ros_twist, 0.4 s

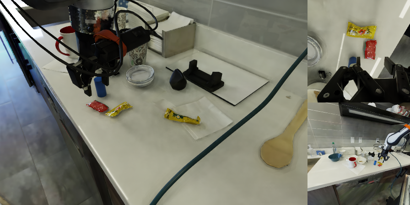R 381 -58 76, 0 17 -99, -99 10 1, 54. Camera 69 -422 387, 67 40 -63, 51 -86 -1

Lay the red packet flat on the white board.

twist: {linear: {x: 0.001, y: 0.001, z: -0.001}, angular: {x: 0.00, y: 0.00, z: 0.00}}
gripper: {position: 0.054}
